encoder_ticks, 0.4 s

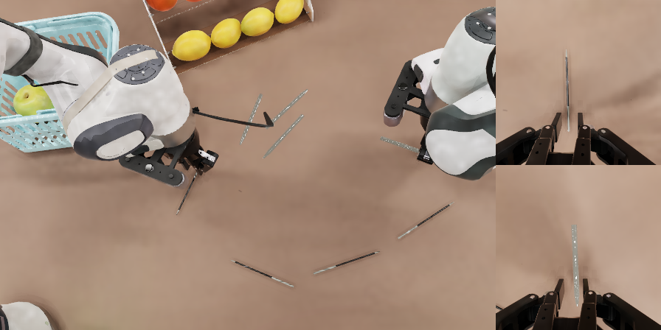R joints 44 21 -6 -134 7 155 -34, 403 -215 26, -1 0 -100, 92 -38 -1, 28. L joints -17 18 -20 -143 22 159 144, 356 240 26, 0 1 -100, 33 94 1, 28. Camera 7 -2 851, 39 14 -91, 8 -99 -12
2545,2283,1983,522,2122,3814,1659,28,1853,2252,1822,417,2293,3855,3682,28

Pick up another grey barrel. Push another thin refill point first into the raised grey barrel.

2537,2310,1990,536,2124,3828,1642,29,1839,2281,1840,428,2310,3874,3660,27
